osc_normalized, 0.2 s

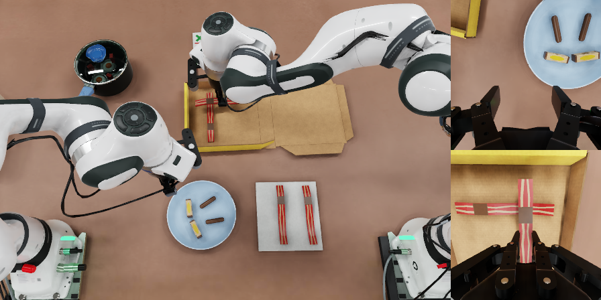R 445 39 52, 1 0 -100, 100 5 1, 19. L 159 176 153, 0 0 -100, -95 -31 0, 65. Camera -108 16 1032, 36 1 -93, 0 -100 -1

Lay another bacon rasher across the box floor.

[0.001, 0.000, -0.003, 0.000, 0.000, 0.000, 0.99, 0.000, 0.000, 0.000, 0.000, 0.000, 0.000, -0.48]
